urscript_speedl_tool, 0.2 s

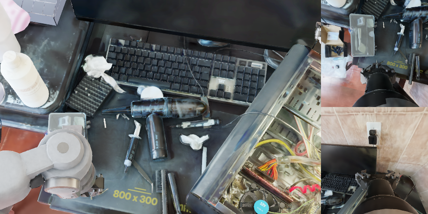R 375 685 490, 4 61 79, 100 -1 -5, 102. L -169 964 197, 0 100 0, 100 0 5, 11. Camera 975, 0 91 40, 100 0 0

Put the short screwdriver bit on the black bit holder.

speedl(in_tool([0.000, 0.000, 0.000, 0.00, 0.00, 0.00]), a=5) # right
rq_move(0) # right
speedl(in_tool([-0.004, 0.002, 0.001, 0.00, 0.00, 0.00]), a=5) # left
rq_move(255) # left
